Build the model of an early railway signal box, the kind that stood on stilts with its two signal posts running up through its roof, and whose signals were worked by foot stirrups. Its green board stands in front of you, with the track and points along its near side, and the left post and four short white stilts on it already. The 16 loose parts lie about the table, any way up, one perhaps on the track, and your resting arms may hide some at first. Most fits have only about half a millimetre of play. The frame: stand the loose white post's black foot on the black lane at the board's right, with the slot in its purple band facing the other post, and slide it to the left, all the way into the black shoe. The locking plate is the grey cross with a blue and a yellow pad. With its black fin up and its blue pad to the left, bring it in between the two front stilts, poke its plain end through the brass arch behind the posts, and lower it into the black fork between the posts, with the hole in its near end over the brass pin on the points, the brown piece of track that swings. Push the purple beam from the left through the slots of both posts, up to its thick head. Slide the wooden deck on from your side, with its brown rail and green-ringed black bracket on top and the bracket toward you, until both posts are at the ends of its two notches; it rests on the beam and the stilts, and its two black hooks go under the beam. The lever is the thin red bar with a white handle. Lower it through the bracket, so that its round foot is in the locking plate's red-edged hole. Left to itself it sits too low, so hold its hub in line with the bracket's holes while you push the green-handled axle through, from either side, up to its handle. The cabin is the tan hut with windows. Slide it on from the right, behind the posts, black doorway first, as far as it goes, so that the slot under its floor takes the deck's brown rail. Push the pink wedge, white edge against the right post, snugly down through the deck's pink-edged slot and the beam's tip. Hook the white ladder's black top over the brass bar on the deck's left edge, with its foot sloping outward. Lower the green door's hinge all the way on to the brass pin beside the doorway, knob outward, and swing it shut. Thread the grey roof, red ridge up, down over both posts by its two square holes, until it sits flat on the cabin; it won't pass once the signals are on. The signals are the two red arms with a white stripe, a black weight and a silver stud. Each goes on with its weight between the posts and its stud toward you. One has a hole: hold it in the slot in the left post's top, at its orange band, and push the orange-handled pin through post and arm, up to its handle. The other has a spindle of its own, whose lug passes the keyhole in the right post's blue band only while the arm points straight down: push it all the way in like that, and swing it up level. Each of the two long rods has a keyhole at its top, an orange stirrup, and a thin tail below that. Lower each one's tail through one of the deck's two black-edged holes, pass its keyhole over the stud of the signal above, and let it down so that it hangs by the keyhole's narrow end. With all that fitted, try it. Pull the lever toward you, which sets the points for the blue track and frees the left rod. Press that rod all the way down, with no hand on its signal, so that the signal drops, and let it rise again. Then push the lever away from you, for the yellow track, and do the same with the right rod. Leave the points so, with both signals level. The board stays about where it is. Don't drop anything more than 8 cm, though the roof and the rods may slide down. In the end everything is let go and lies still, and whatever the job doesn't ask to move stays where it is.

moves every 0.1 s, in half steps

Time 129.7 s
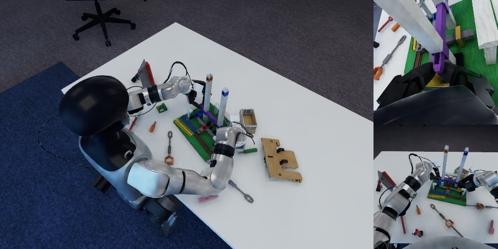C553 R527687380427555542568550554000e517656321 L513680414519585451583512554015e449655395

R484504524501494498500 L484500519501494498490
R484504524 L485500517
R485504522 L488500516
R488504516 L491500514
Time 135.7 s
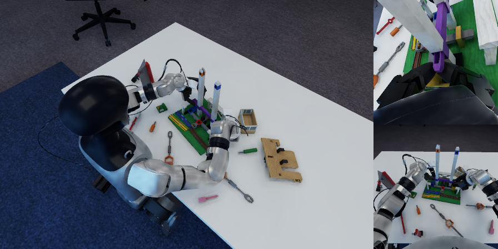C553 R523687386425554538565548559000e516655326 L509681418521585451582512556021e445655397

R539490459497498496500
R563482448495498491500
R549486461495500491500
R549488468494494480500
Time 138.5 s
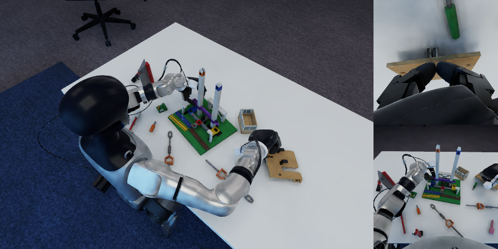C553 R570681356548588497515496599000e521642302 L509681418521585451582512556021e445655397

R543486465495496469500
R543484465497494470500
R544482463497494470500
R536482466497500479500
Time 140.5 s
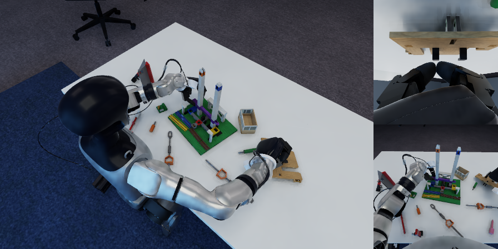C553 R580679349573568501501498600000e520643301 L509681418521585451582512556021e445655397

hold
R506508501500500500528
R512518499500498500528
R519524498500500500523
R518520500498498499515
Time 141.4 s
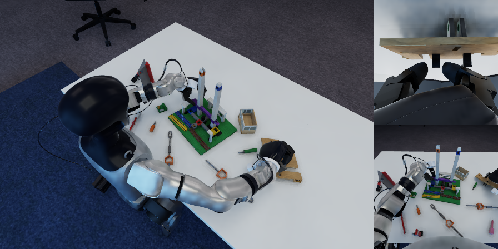C553 R584683349573568501501497600021e521647306 L509681418521585451582512556021e445655397

R511512501497500501505
R511512501497498501505
R509510500498500499505
R505504498498500499505
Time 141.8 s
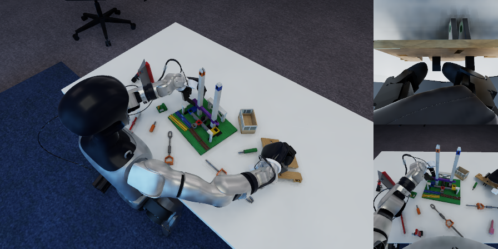C553 R586685349574568501501498600022e521648310 L509681418521585451582512556021e445655397

hold
hold
hold
R501500503497498501476
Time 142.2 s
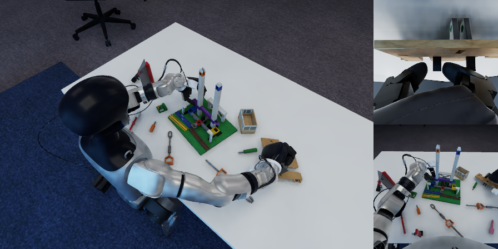C553 R586685349574568501500498600019e521648310 L509681418521585451582512556021e445655397

R501500503499498502476
R499502502500500500486
R499502502500500500493
R499502502500500500493
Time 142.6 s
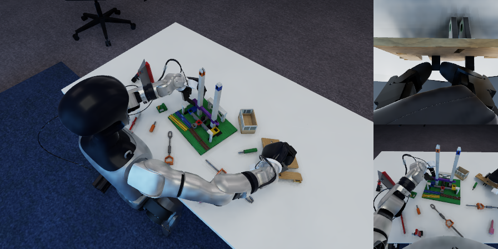C553 R586685349574568501500498600011e521648311 L509681418521585451582512556021e445655397

R501502498500500500493
hold
hold
hold
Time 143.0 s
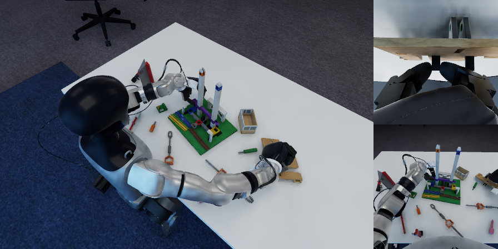C553 R586685349574567501500498600011e521648310 L509681418521585451582512556021e445655397

hold
R496486500
R492470498
R487458500
R484452501
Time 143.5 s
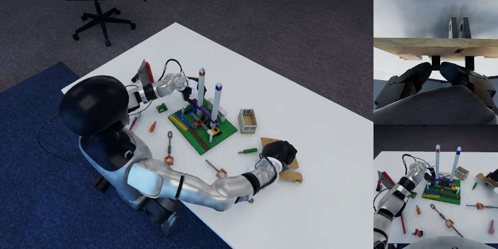C553 R585681348573568500500500600011e521645306 L509681418521585451582512556021e445655397

R483450499
R481450498
R488464503
R496478505
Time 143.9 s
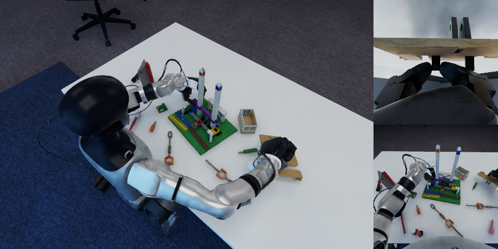C553 R582676347573568500500500600011e521640300 L509681418521585451582512556021e445655397

R503486504
R504486500
R504486500
R504486500
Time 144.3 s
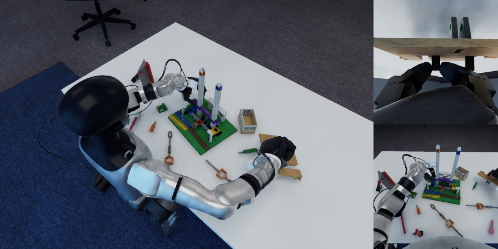C553 R582675348573568501500500600011e521640300 L509681418521585451582512556021e445655397

R505490498
R504494497
hold
hold
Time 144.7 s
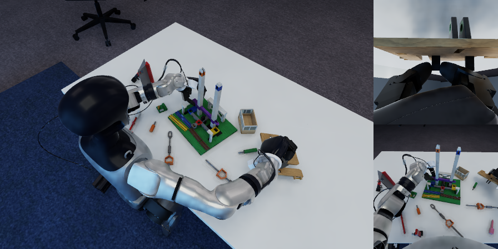C553 R582674347574568501500499600011e521640300 L509681418521585451582512556021e445655397

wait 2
R490480522504500502493 L497492505500500500512
R480462542506500501493 L495484511500500500512
R472448558508498502493 L494478513500500500510
R481460544507498499493 L497486507500500500508
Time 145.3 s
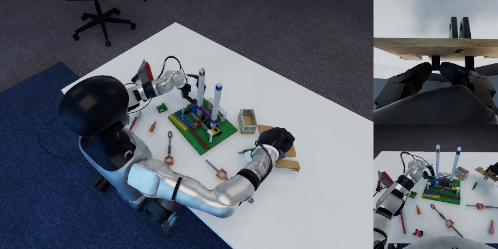C553 R579669354573568503500495600011e521639301 L508678420521585452581512557027e445654398

R479460543507498499493 L496482509502502496507
R477454549508498497493 L496476513504502491506
R471442561512496497493 L495468515506504487505
R480458546510498498493 L498476508505504489505
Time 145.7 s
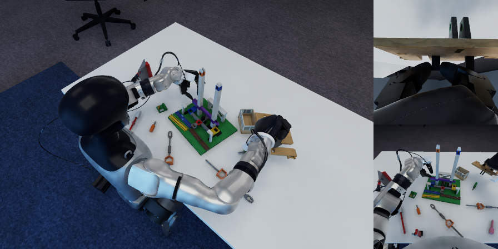C553 R576661361574567507499491600011e521637303 L507674423524586455582506556028e443653399

R479462548513498495493 L501482507509504486505
R476456555516500494493 L502486505511504481505
R471446570520498492493 L503484508516504476505
R481456549512498493493 L502486505511502481505
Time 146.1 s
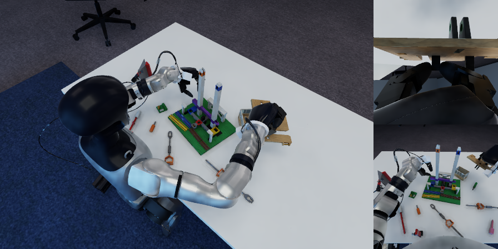C553 R572655370575565513499482598011e522638306 L508671424532586461584494554029e440655399

R479462548519500493493 L504482502514504480505
R475460557527502495493 L503478504518504475505
R473458560529500494493 L503478504517504477500
R472458553535502497493 L504470502520504472500
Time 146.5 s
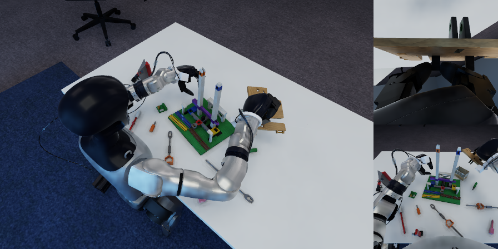C553 R568651379576562520500468595011e522640312 L508667424542585468583478551029e437658399

R470456550540502499493 L504466500524504467500
R462454546547500504493 L502460496529504463500
R466458535546500506493 L499456493530504461500
R464454525547500509493 L493454492528502460500
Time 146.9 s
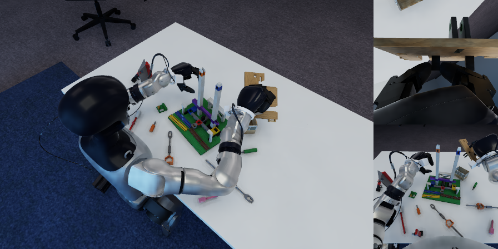C553 R563645386574558534504446584011e522644316 L508661423559578479577453544029e433662397

R459452520546498511493 L489454490526502459500
R455444516545494513493 L481454489526502459500
R451438514545490513493 L476454486526502459500
R447432513545488513493 L471452482526502459500
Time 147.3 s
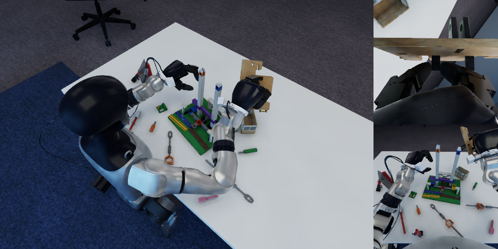C553 R557637388568554550509426567011e521647318 L505653420576564489563430534029e428666395

R445428514544486514493 L469452476526502459500
R444426515542484514493 L471452468524502458500
R444428515541484515493 L473452463524502458500
R447430514541482515493 L479450455524506458500
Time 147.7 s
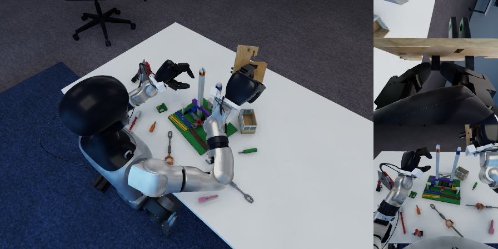C553 R549627391558546567515413547011e520648322 L500645415590544496544413521029e424670391

R450434512539480516493 L486450447523508460500
R454440509537476515493 L486452440522510459500
R453442506537472515493 L485456438521512461500
R452448504537468511493 L481458433521514461500
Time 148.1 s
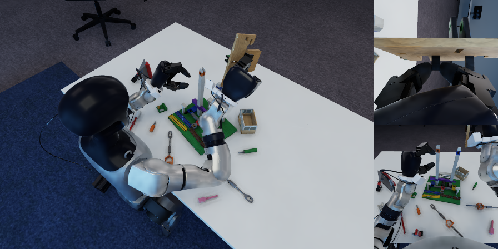C553 R543618392544536582522407529011e519650325 L497635405598521495521403506029e424672389

R453458500534466507493 L478458434520514463500
R451466496533464500493 L474460434520512463500
R445470494532462493493 L470462433520512463500
R438478490532462484493 L468464432518512462500
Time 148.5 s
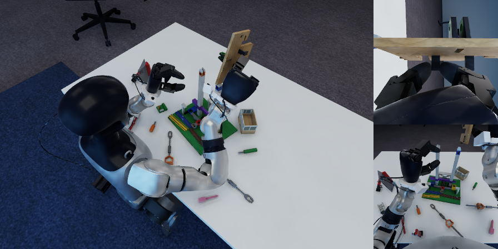C553 R537614391527521594520403516011e517655324 L492626393599498490497400492029e424674386

R433484488532464480493 L466466433518514462500
R425498486533466473493 L479482457511510477500
R419510484533468469493 L491498478504506491500
R418526485527478466493 L499506493
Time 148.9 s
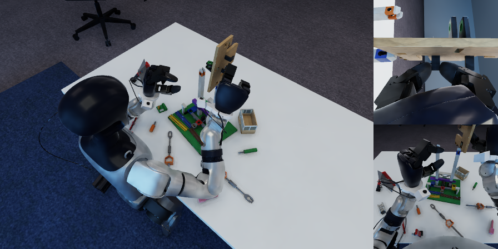C553 R528616388514501599507400501011e514661319 L488622387598486485483403485029e425675385

R423530490521488470493 L500506496
R432528494516494472493 L500506496
R442534501508494479493 L501506498
R451538505501498485493 L501506498
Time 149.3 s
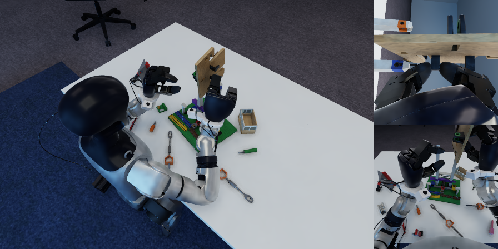C553 R521621386513491599493401492011e511666316 L488622386598486484483402486029e425675385

R460528501502502487493 L500506500
R464514496504504487493
R466510497503504488493
R468510498503502488493
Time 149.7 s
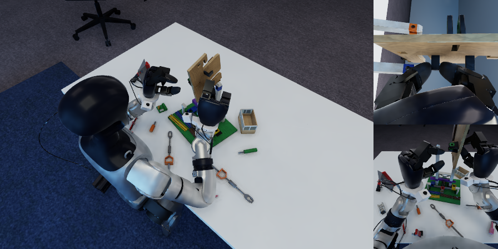C553 R518625386517490598486401492011e509668315 L488623386598486484483402486029e424675385

R470510499504502491493
R470510499504502491493
R470508499503502493493
R474504499503498493493
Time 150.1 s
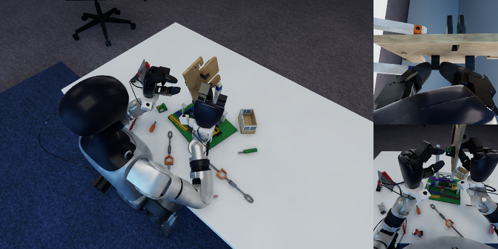C553 R516627385521488597482402492011e508669315 L488623386598486484483402486029e424675385

R478500500503496495493
R479498501502494496493
R481500502501494498493
R481500502501494498493
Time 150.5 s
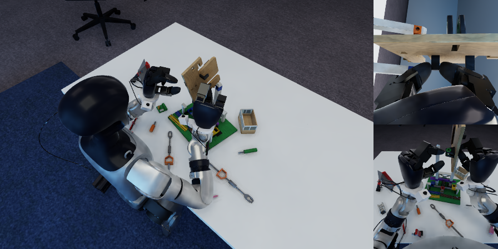C553 R515627385521488597481402492011e508670315 L488623386598486484483402486029e424675385

R481500502501494498493
R485498499
R489498499
R496500500
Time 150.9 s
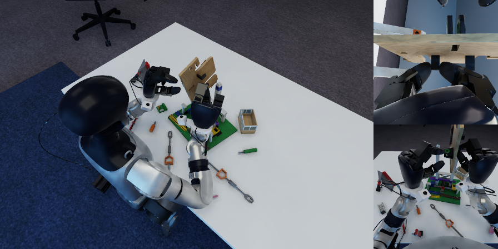C553 R514627385519487597481402491011e508670315 L488623386598486484483402486029e424675385

R497500501
hold
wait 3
L514500502509506495500
L523502502517512493500
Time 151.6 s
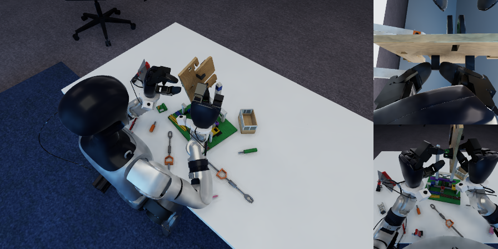C553 R513627385519487597481402491011e508670315 L490623386597484481481403484029e425674386

L527504504519512493500
L521504501511506496500
L519500498
L516496494
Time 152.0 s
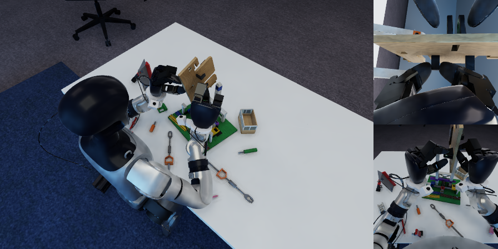C553 R513627385519487597481402491011e508670315 L493623386596484476479405479029e429672389

L511494496
L511494496
L513492495
L515492496
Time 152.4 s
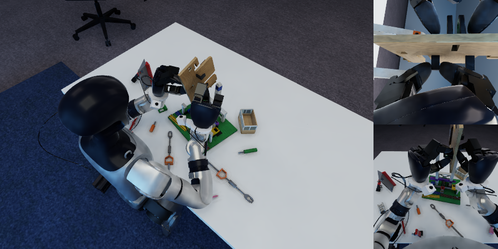C553 R513627385519487597481402491011e508670315 L495623386596483476478405479029e431672389

L510494498
L504496500
L501496498
L501496498
L501496498
L501496498
L501496498
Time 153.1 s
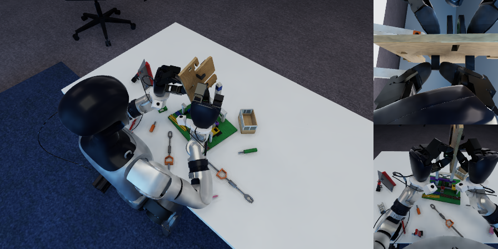C553 R513627385519487597481402491011e508670315 L496623386596484477479405479029e432671389

hold
L500498500500502500469
L500498500500502500469
L500498500500500500481
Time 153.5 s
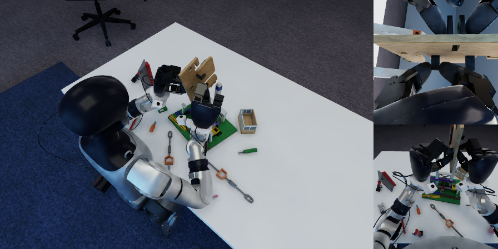C553 R513627385519487597481402491011e508670315 L496622385596484477479405478017e432671389

L500500500500500500487
L500500500500500500487
L500500500500500500487
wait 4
R500500500500500500516
R500500500500500500516
R500500500500500500512
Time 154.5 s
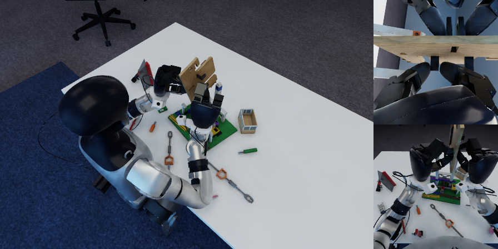C553 R513627385519487597481402491014e508670315 L496623385596484477479405478017e432671389

R502500501500500500508
R502500501500500500506
R502500501500500500505
R503500499500502500505
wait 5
R499502488
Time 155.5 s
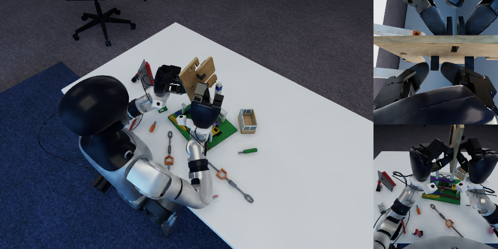C553 R513627385519487597481402491017e508670314 L496623385596484477479405478017e432671389

R497504479
R494504475
R493500477
R494500480
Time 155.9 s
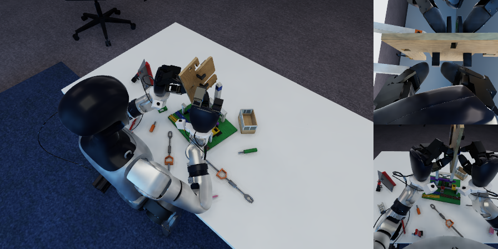C553 R513627382519487597480402491017e507670311 L496623385596484477479405478017e432671389

R496500480
R495502482
R495502482
R497502488
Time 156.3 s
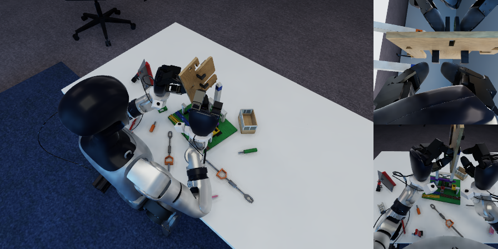C553 R512627379519487597480402491017e507671308 L496623385596484477479405478017e432671389

R499500493
hold
hold
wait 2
R514522493485500499512
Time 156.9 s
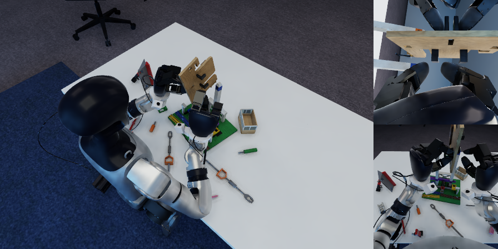C553 R512628378520488597480402492018e507670306 L496623385596484477479405478017e432671389

R528540491470502499512
R536550490459504498510
R536548490459504498508
R536550489459504498506 L493512492509504513490
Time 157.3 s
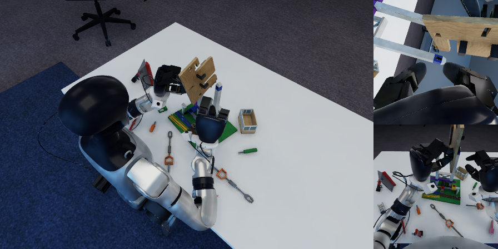C553 R519637376522511597477404516024e509665298 L496623385596485476480405477017e431671389

R538550489461504499505 L485526484519506525490
R542552491458506500505 L480534477525508532490
R545554490458506500505 L481532475525508532490
R545554490456506499500 L486532478524506534490
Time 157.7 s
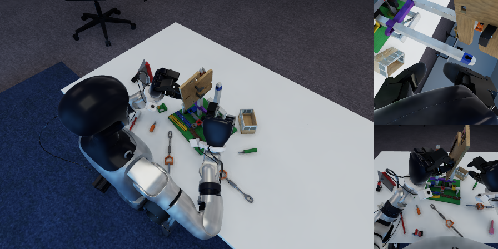C553 R525647374525535590476412541025e511658291 L494628381596508472496407463017e425669392

R545554488457506497500 L490534480526504534490
R545554488457508497500 L495538482526502534490
R546554487459508498500 L498540481526502534490
R545556488458508500500 L502540481526502534490
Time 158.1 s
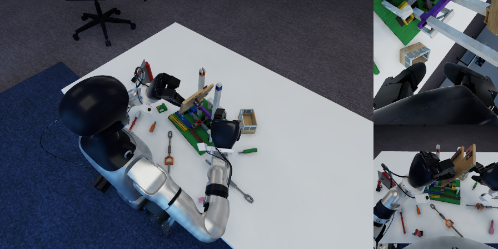C553 R532656371529557577476426563025e512653289 L494635377591532474515416447017e421666395

R547554489457508497500 L506540483527502533490
R548554487457508497500 L506542487527500533490
R549556486455508496500 L506546492528498533490
R547556485455508496500 L504546495531496533490
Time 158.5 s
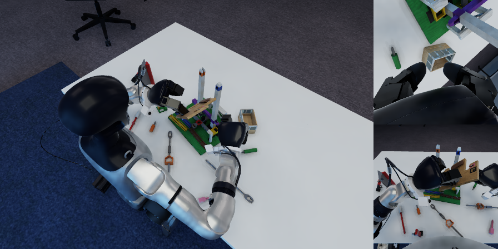C553 R539666370532574559477446581025e515649290 L495642374583553481529431434017e420662398

R549556486455508496500 L504548497531496533490
R549556486455508496500 L501548503531496533490
R550556484455508496500 L499548506531494533490
R548558483455508496500 L497548512531492533490
